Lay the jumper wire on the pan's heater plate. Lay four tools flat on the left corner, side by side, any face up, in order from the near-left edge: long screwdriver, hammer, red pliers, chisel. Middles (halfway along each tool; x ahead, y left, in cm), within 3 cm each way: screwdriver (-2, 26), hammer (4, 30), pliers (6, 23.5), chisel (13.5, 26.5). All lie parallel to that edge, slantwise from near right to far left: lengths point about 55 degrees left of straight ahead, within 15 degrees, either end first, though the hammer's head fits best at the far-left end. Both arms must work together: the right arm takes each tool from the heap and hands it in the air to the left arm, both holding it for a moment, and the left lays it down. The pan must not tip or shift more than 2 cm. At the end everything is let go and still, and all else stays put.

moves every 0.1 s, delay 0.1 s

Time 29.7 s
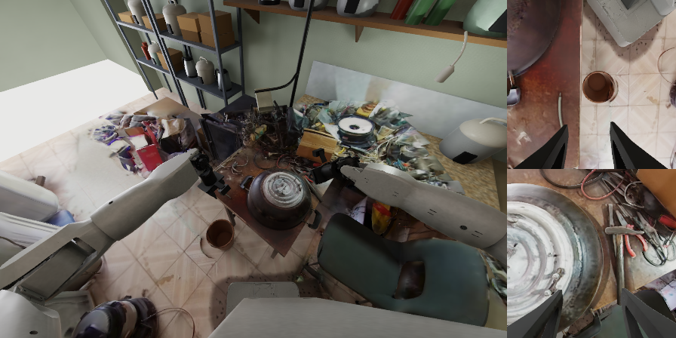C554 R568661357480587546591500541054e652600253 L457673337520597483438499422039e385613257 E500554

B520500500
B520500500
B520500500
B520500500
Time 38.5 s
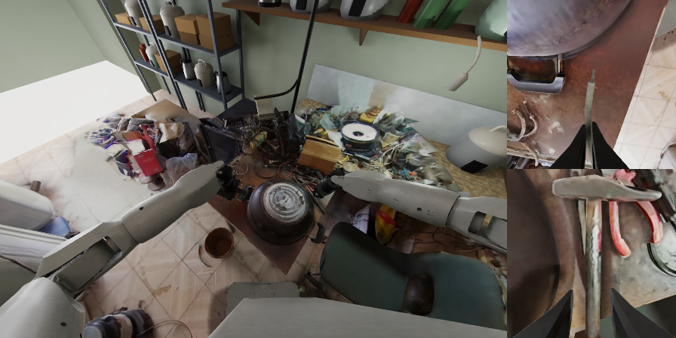C553 R587698353486598513590508543034e648592268 L477677340510599501455506411006e398615261 E500554

L538464498504495498500
L537474500504495498500
L533481500503495498500
L534488497503496498500
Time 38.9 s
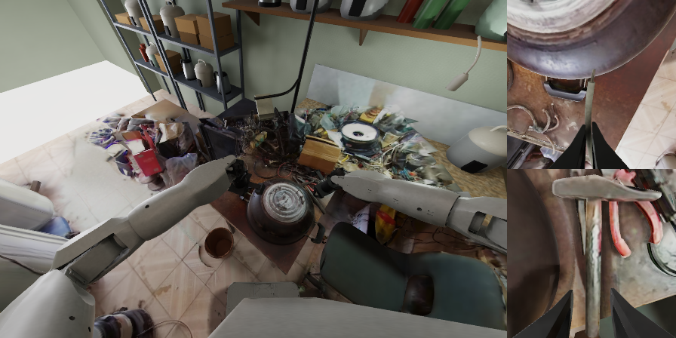C553 R587698353486598513590508543034e648592268 L491665340512599508463512408006e402616265 E500554

L537493496503496499500e517501513
L540496495503496498500e520503513
L540493497503496498500
L539492499504495498500
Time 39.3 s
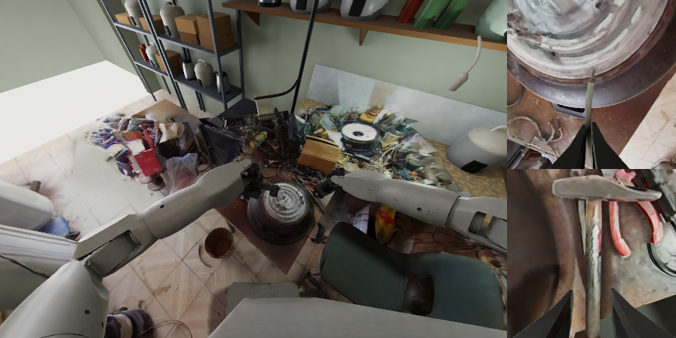C553 R587698353486598513590508543034e648592268 L505664337513598512469515406006e409619268 E500554

L540494498504495498500
L527496497502498498500
L526497498501498498500
L529500499502495499500
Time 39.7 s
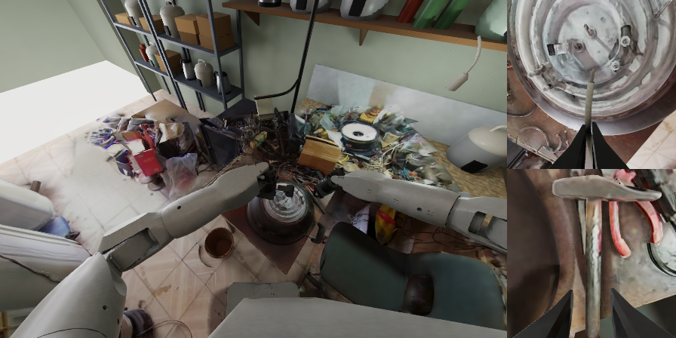C553 R587698353486598513590508543034e648592268 L518663336515598516474520405006e419623271 E500554

L531500500503495499500e530515499
L532503497502498498500e531517494
L526509495500498498500
L517511497
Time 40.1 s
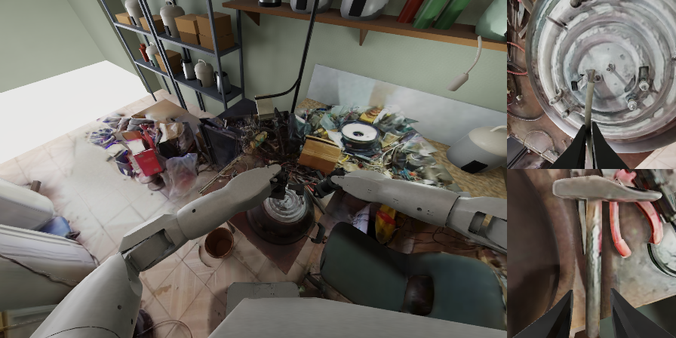C553 R587698353486598513590508543034e648592268 L528662337515596522480525405006e427627271 E500554

L506511501
L503509503e513512487
L501508502e513514484
L504510498
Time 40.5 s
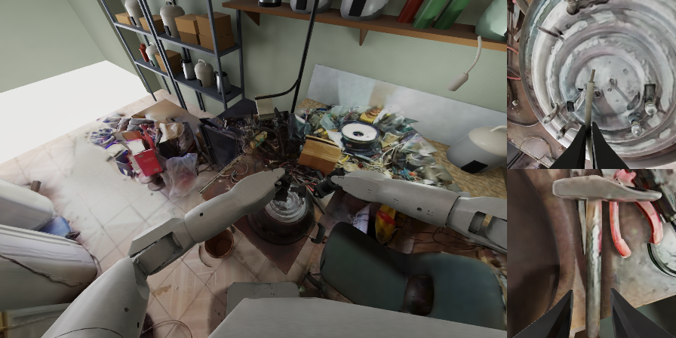C553 R587698353486598513590508543034e648592268 L531667338514596522481525405006e432630269 E500554

L505510495
L503507500
L502506501e510508489
L502505500e511510487
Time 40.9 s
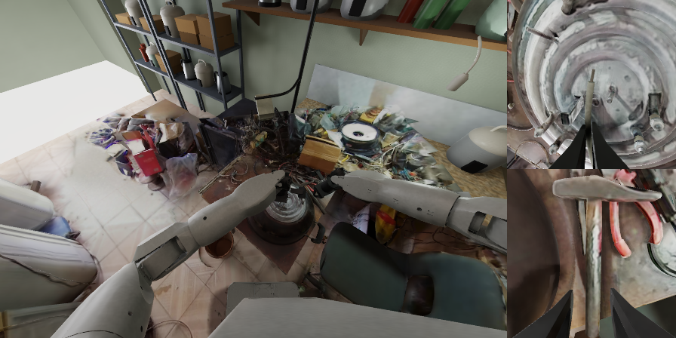C553 R587698353486598513590508543034e648592268 L531671338514597522481524405006e435633266 E500554

L503504497
L502502496
hold
hold
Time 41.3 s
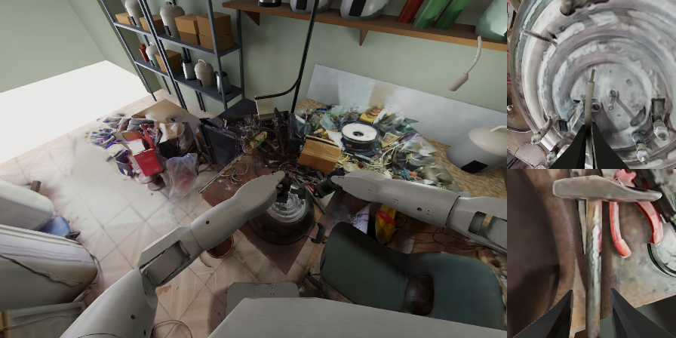C553 R587698353486598513590508543034e648592268 L532672338515597522481524405006e437636263 E500554

L500498500
hold
hold
L500498500
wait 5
R500501500 L500498500500499500514
R500504500 L500498501500499500511
R499510501500501499500 L500498500500500500507
R498514502 Le507505492
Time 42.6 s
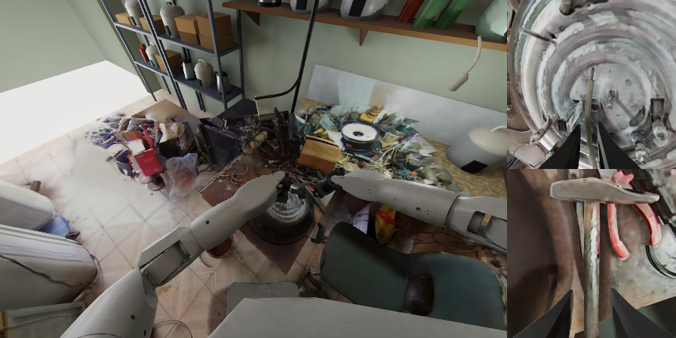C553 R587699355486598513590507542034e647593269 L532673338515597521482524405016e438636263 E500554

R497516502 L500497500e508506490
R497519498 L503497497
R498518497 L499487495
R498516498 L495476497
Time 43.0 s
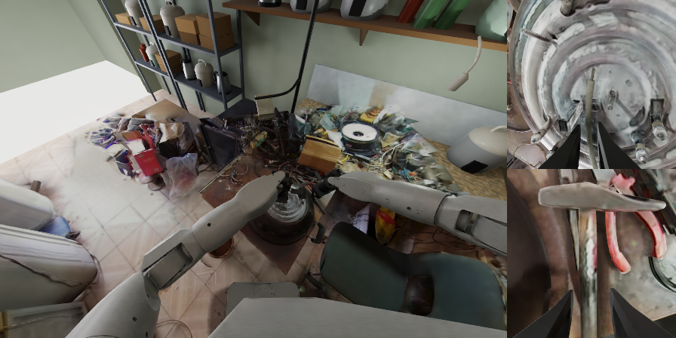C553 R586705356487598514591506542034e644595271 L532672337515597520481523404016e439637261 E500554

R498510499 L491467499504502498522
R499506499 L485463503507503498522e486497495
R499503499 L479469505509505497512e481500486
R500502499 L478478505510506495500
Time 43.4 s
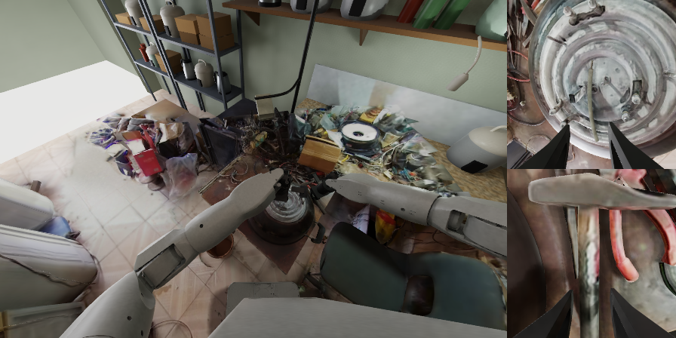C553 R586708356486598514591507542034e642597271 L530660336519595525478529407036e434636261 E500554

R499501498499500500466 L475486502510507495500
R500501498499500500466 L473489502510508495500
R500501498499500500481 L474486504511508495500
R501500498500500500482 L473484506512508495500
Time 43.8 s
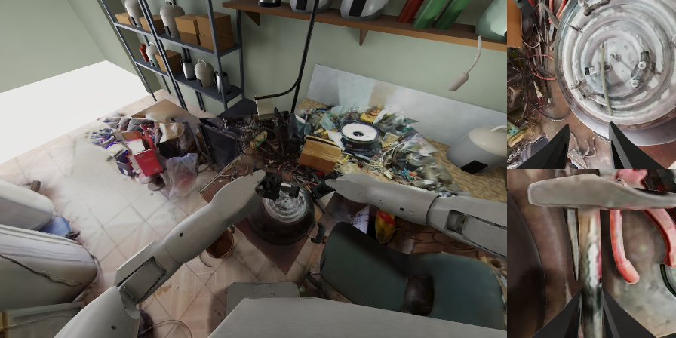C553 R586709357486598514591507542019e642597271 L523653338531588536471545415037e425636254 E500554

R501499499500500500482 L474485505511508495500
R501497498499500500482 L474487504511508495500
R502487499 L477489505511508495500
R503477500 L479492505511508496500
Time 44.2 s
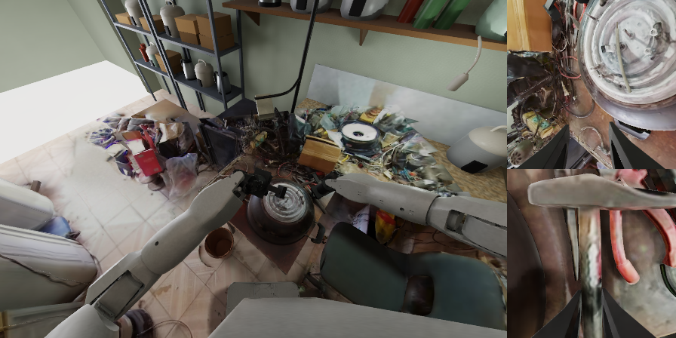C553 R586709356486598513591507542019e642597271 L515646341545577546467562428037e414634246 E500554

R501465503500500503490 L483496506511507496500
R503458509502500505490 L486498506510507496500
R503460517503501505490 L489500504506505498500
R498459521503501509490 L489500506507504498500
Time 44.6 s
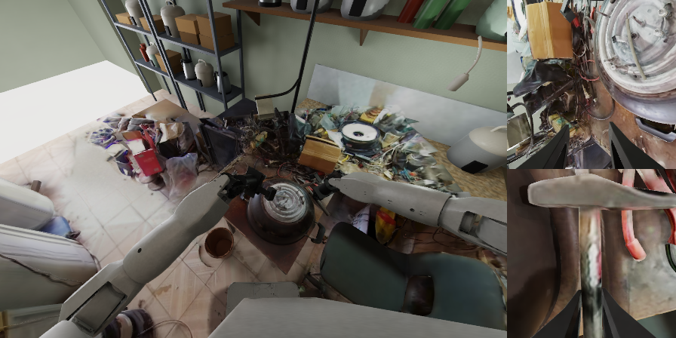C553 R586702353483598510590511543019e646594269 L511644343556566551466574442037e406632240 E500554

R491459518502501513490 L489497509509506497500
R491465514502500511490 L489500506507505498500
R494463519503501512490 L488501506507504499500
R491460520503501515490 L490498507509506497500
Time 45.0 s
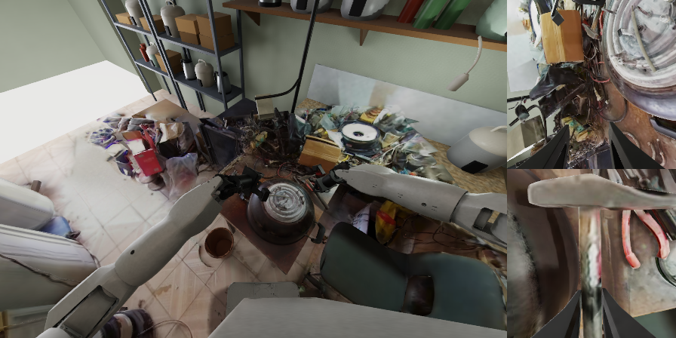C553 R582691357469595510587524543019e649589269 L509643345563557553466581453037e403631237 E500554

R493463519503501512490 L490500506507505498500
R493462520503501512490 L487502507507504499500
R490459520503501515490e505484503 L489499508509506497500
R492463518503501513490e504484503 L489499507508505498500
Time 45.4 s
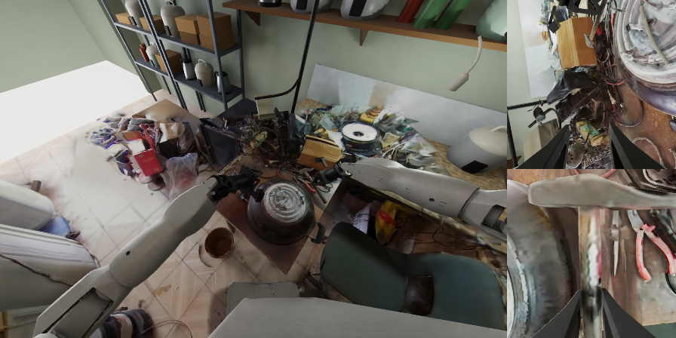C553 R578680361452587511581539543019e650587269 L508642347571546553469589465037e400629235 E500554

R493460520503501513490 L487501508508504499500
R490456522503501516490 L490499507509506498500
R491462518503501513490 L490500506507505498500
R487464515502500514490 L488500508508505498500
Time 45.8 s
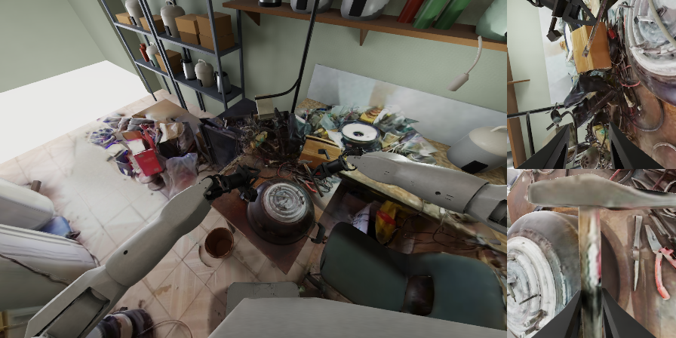C553 R574669366437577512573553543019e651584270 L506642349578535552472594478037e398628234 E500554

R479462511500499518490 L489498509510507497500
R484470510500500512490 L490501507507504499500
R479477505500498511490 L490501507507504499500
R467477499498496515490 L492496507509506497500
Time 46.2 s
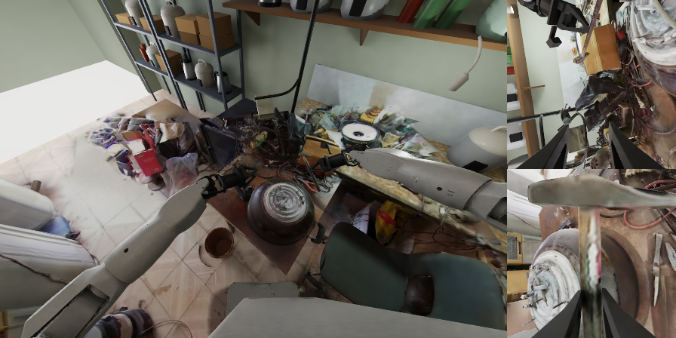C553 R570660368426566511563565542019e651583271 L503642351584525549477597490037e397627234 E500554

R469479498498496513490 L491499508507505499500
R468481497498496512490e491499511 L491499508507504499500
R466480496497495515490e489500512 L492496507510506497500
R470478500498496513490 L492498507508505498500
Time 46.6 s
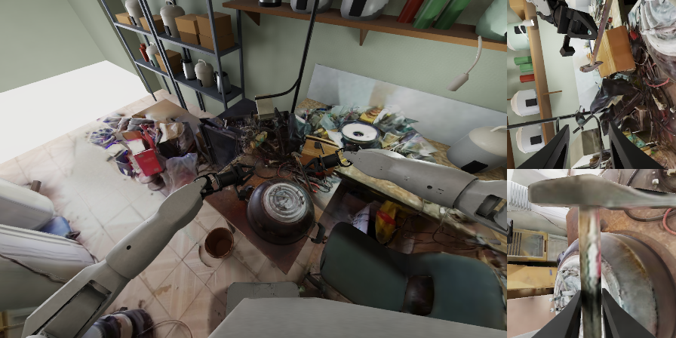C553 R558657365415553502549577542019e647585274 L501640353589514544483598503037e397627236 E500554

R467477501498496513490 L491500509507505499500
R463476497497496516490 L493496508509506497500
R468480496497497514490 L494498508508505498500
R468481495497496513490 L494500508507505499500e499493514
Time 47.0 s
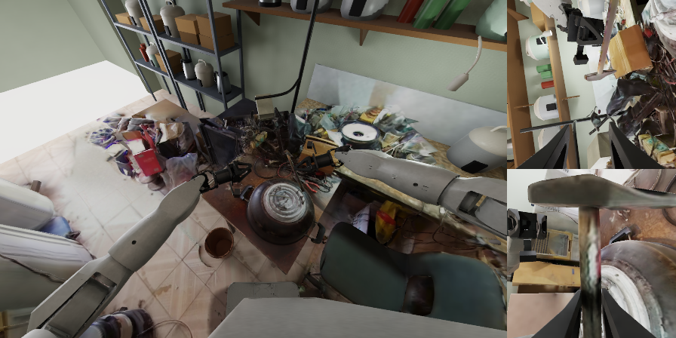C553 R547652363408538495533585540019e643588277 L498639356592503539490598516037e398627239 E500554

R466480494496495515490 L494498507509507498500e498491517
R469481496497496513490 L492497509508505499500
R467481496497496513490 L494496513506503499500
R466478496497496515490 L502496510506503499500
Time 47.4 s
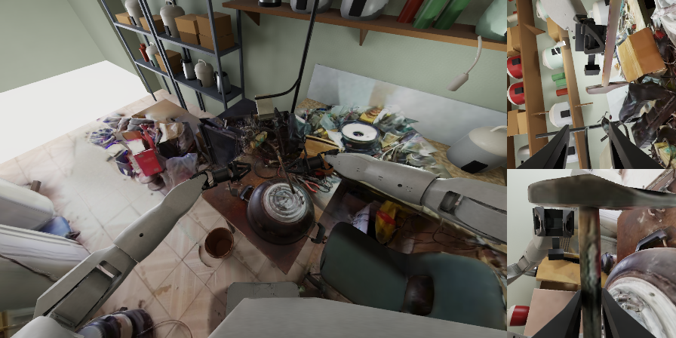C553 R537650360404525489520591537019e638592280 L497640357595496531496597525037e399625243 E500554

R469478497497496514490 L505497508505503500500e504494516
R473481496497496512490 L512498505503502500500e504494514
R478482498498497511490 L512496507
R482484500498498509490 L509494509
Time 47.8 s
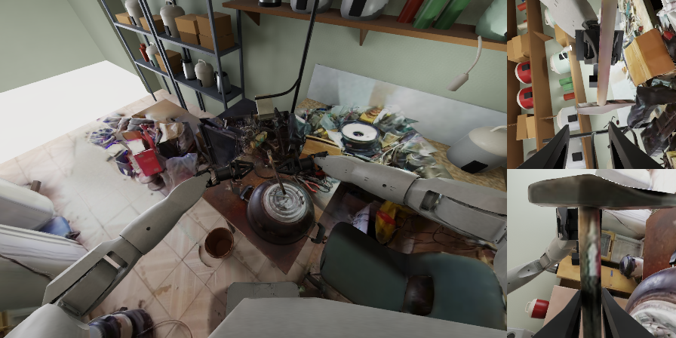C553 R524646357402508481501595532019e631596283 L500639359596491526500595531037e400624249 E500554

R485485500499499508490 L508495507502500501500
R488484501499499507490 L508498505
R491484502499499506490e495496506 L506499504e501495507
R492484502499499506490 L505498503e499494507
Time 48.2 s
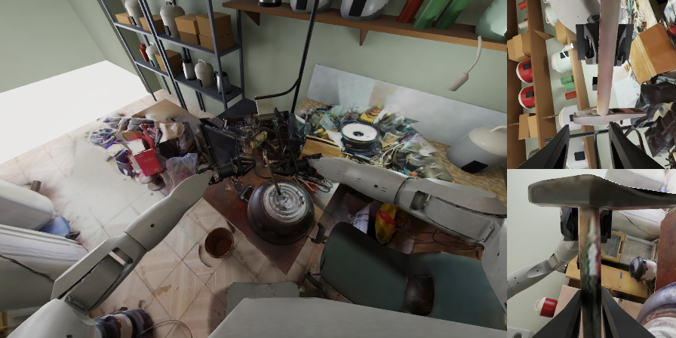C553 R519645355402501479494595530019e627599285 L503638361596490527501595532037e402625251 E500554

R492483503500499506490 L504497503
R491481504501500506490 L503496505
R491483503500500506490 L505496505
R493484503500500505490 L503498504
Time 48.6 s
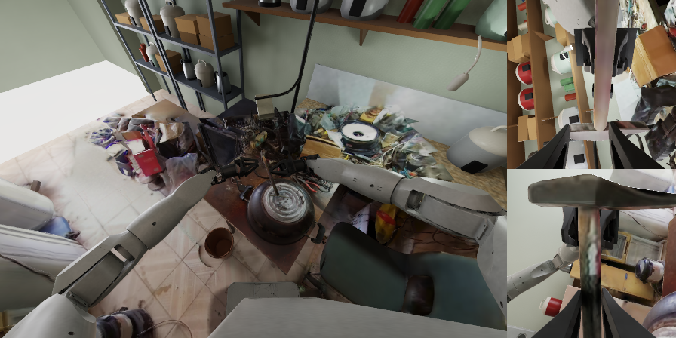C553 R517644355402497478491595528019e625599286 L506638361596491526500595532037e403624253 E500554

R496487502500500504490 L502499503
R498487503500500503490 L500499502e499496503
R500488503500500503490 L499499502e499496503
R500487504501500503490 L499498502
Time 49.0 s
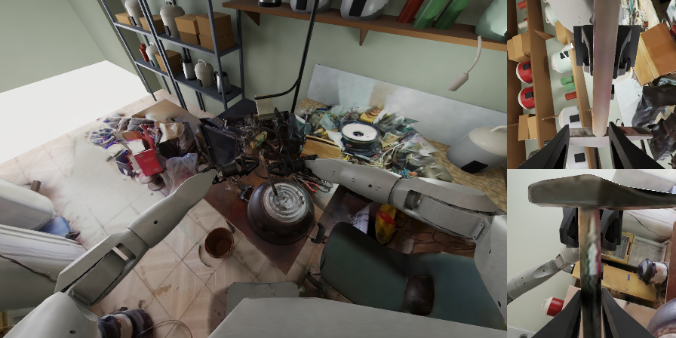C553 R516643355403496478489595528019e624599286 L507637362596490527501595532037e403624254 E500554

R499487504501500503490
R499487503
R499489503
R499490503
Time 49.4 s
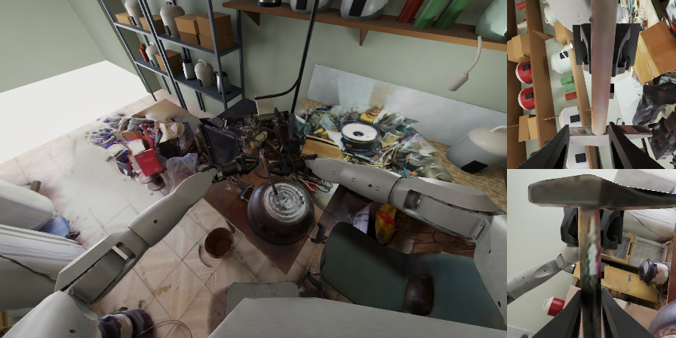C553 R516643355403494478488595528019e624599286 L507637363596491527500594533037e403624254 E500554

R499493501
R499496500
R500498500
hold
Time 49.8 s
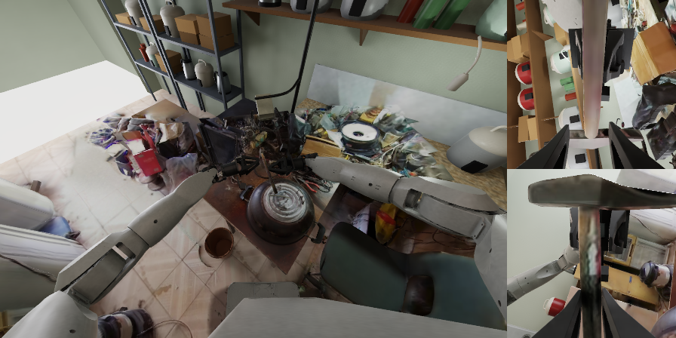C553 R516641355403493478487595529019e624599287 L507637363596491527500594533037e403624254 E500554

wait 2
L504500499501498499500
L509500498501496498500
L517501497501494497500
L524500496501493496500
L523498498501495496500
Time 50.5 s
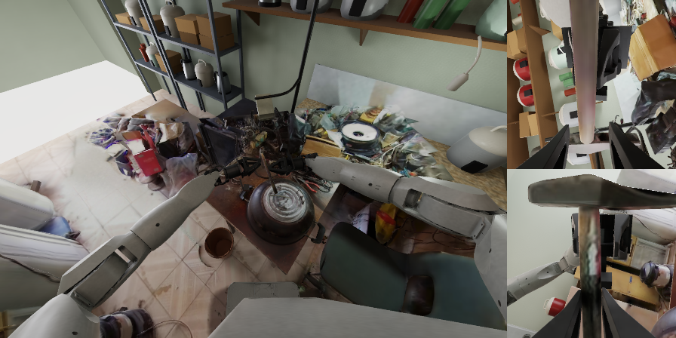C553 R516641356403493478487595529019e624599287 L510639363594490533498594535037e405626252 E500554

L518497500500498497500
L509496503500499499463
L503496503501499500463
L499497503501499500478
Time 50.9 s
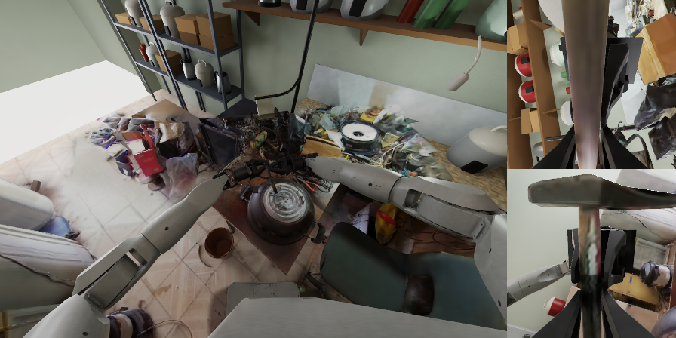C553 R516641356403493478487595529019e624599287 L517639362593486535501594535021e409629251 E500554

L499497503500499500481
L499497503500499500481
L499497503500499500481
L499497503
L499497502
L499497502
L499497502
R499498499500500500518 L499498502
R499499499500500500518 L499498502
R500499499500500500516 L499497501
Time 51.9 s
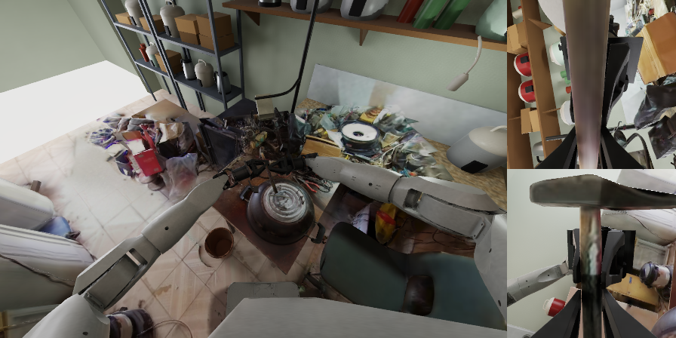C553 R516641356403493478487595529020e624599287 L517639362592487536500594534019e409629252 E500554

L501495498
L501495499
L501495499
L501496499
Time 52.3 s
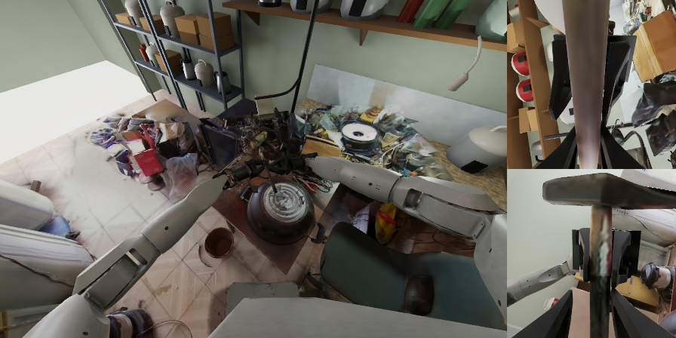C553 R515640356403492478486595529035e624599287 L516639363592488537499594534019e409629252 E500554

L500496499
R502500500 L499497498
R510499503 L492498496
R517499507500500498500 L484500494500500501490
R526500511502502495491 L472507492496498504490
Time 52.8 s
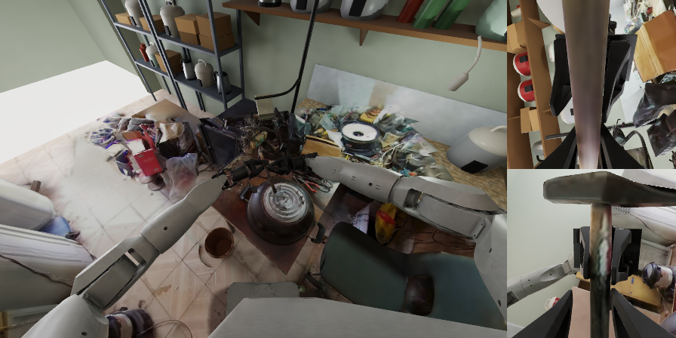C553 R516639355403492477485595528035e625598287 L515639362592487536499594535019e408628251 E500554

R536502516504503491491 L465513492492496507490
R539506517505504488495 L464516493489495511490
R537509516505505485500 L466519494488495513490
R534509514506505485500 L468517495488495513490
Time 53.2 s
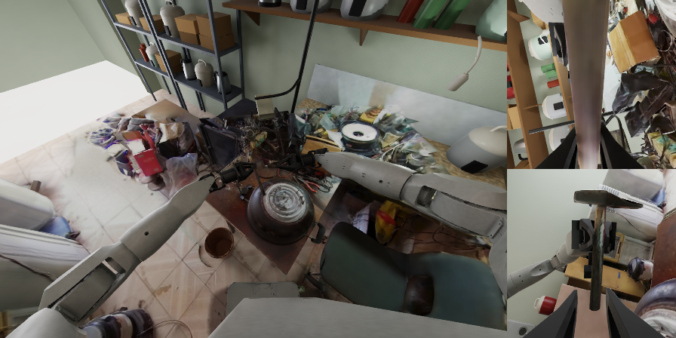C553 R528642361402505480498594533026e630594286 L502645361590503543486596523019e398624245 E500554

R534508512506504485500 L468514497488494513490
R534508512506505486500 L468513497488494513490
R533508512506505486500 L469514496487494512490
R534509512506504485500 L468515496487494512490
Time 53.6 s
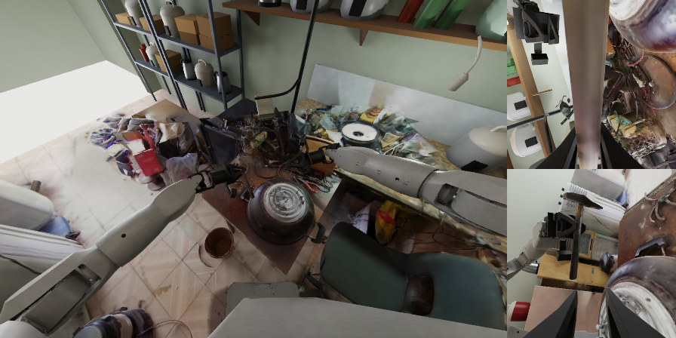C553 R540647365404527488520590540026e636589283 L489651360583528548466594503019e389618242 E500554

R534509513506504485500 L468515496488494513490
R533507513506504485500 L467515497488494513490
R533507512506504486500 L468513499488494513490
R533508512506505486500e511493491 L469511501488494513490
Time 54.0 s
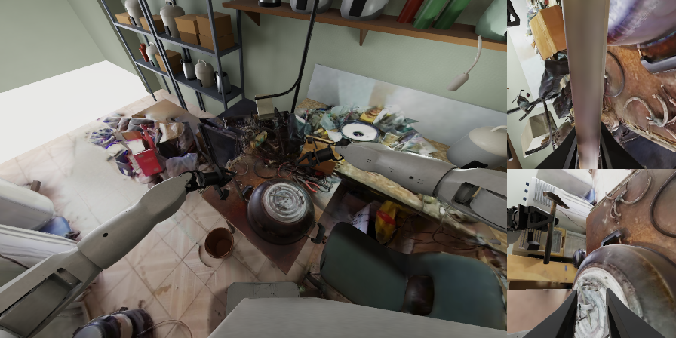C553 R552652370412547496540580545026e641584281 L476659359571552547450585482019e384612240 E500554

R533508512506505485500e511494491 L470511500489494513490
R530510508505504485500 L474515499489494513490
R528514505504503485500 L477518498488494513490
R523518500504502485500 L482522498487494513490
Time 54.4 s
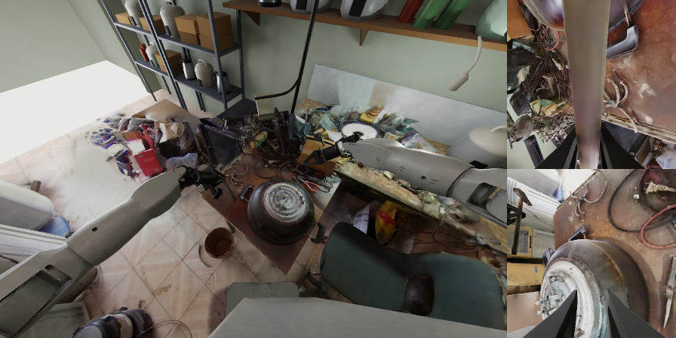C553 R563655375422562505557567548026e645582279 L465665359557570543438571466019e381609241 E500554

R519520498504502485500 L486523498488494513490
R516518498504502485500 L491524498488494512490
R515520497504502485500 L492525497488494512490
R515521495504502485500 L491525498488494513490
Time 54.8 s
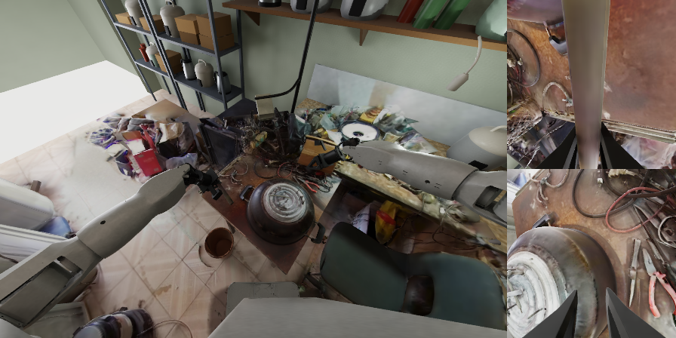C553 R571665374440579512573548549026e647581277 L456677356536588531430547446019e385610246 E500554

R515522495504502485500 L490525498487494513490
R516522495503502485500 L490524499487494513490
R515524492502501485500 L491524499488493513490
R514525492503501485500 L491525498488494513490
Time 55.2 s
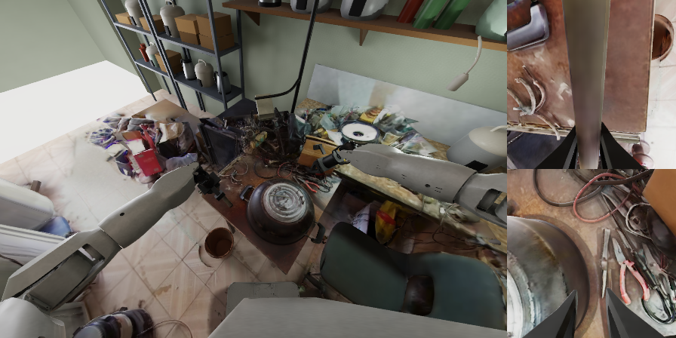C553 R578673374459589519583527549026e647582276 L451688355516597516429522433019e391613253 E500554

R513524493503501485500 L491525497488495512490
R511526495502501486500 L493526498491496510490
R508527496501501488500e491515500 L494525499494496508490
R501518497500500493500e492513500 L497516498496498504490
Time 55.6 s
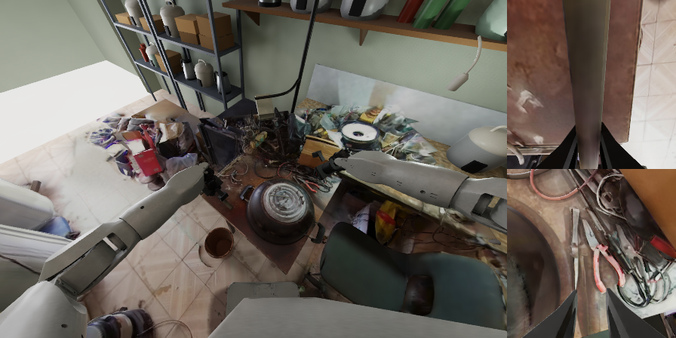C553 R584682372479595524588507548026e646584275 L448698354501600503432503426019e399617259 E500554

R500519496499500497500 L498512498497500502490
R501518500499500498500 L499510499
R502517502499501497500 L498511498
R498513502 L497510497
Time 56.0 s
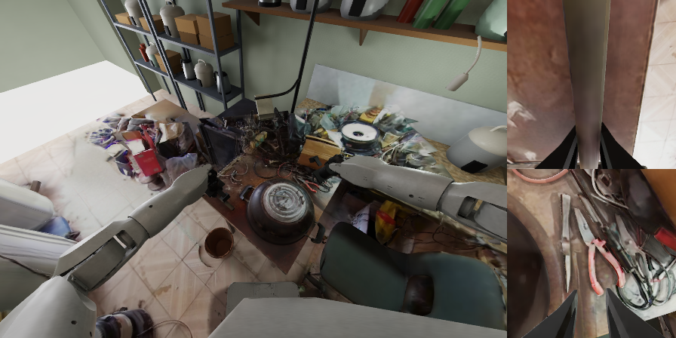C553 R585690372485596523588503547026e643589276 L448703354499600501433500425019e402619261 E500554

R498511500 L498508496
R500508500 L498506496
R502507500499500499500 L500506495
R501507500 L499506495
